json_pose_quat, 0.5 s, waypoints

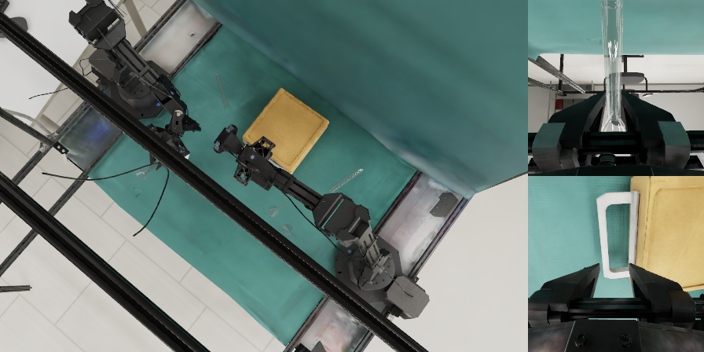R 36 -5 110, 20 1 -98, 98 3 20, 36. L -165 231 135, -73 -3 -68, 4 -100 0, 16. Camera -223 -231 1509, 17 13 -98, 63 -78 0
{"right": {"position": [0.036, -0.005, 0.110], "rotation": [0.069, 0.693, 0.714, 0.071], "gripper": 0.036}, "left": {"position": [-0.165, 0.231, 0.135], "rotation": [0.008, 0.916, 0.017, -0.400], "gripper": 0.016}}

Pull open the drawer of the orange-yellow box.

{"right": {"position": [0.035, -0.008, 0.103], "rotation": [0.076, 0.694, 0.713, 0.068]}, "left": {"rotation": [0.008, 0.916, 0.016, -0.400], "gripper": 0.000}}
